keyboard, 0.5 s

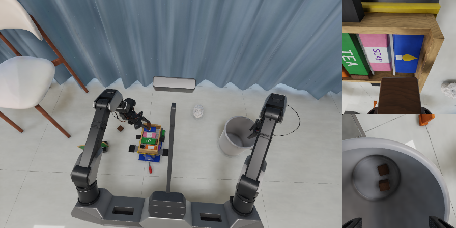R 504 998 430, -27 96 -8, -44 -19 -88, 65. L -132 1060 512, 73 68 -10, 9 4 99, 36. Camera 1284, 2 87 49, 100 -2 0

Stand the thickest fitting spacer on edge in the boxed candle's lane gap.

L> d28 f14 i1 l4 x36
